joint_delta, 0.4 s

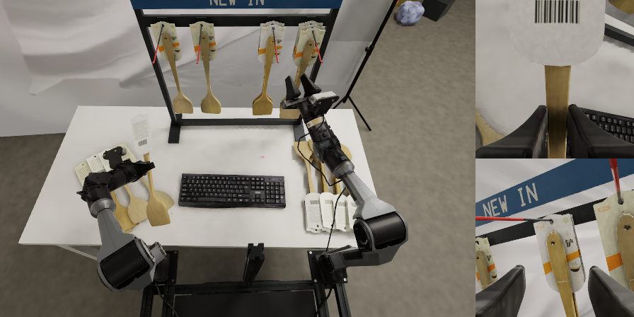R joints 5 87 -67 -9 -33 24, 451 -156 473, 89 33 32, 41 -88 -23, 49. L joints 35 68 -46 -49 56 46, 293 344 226, 67 -28 -68, 5 -91 42, 17. Camera -146 24 1016, 51 0 -86, 0 -100 0

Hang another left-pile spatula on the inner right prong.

R519466520346485716501 L453443505400565531483
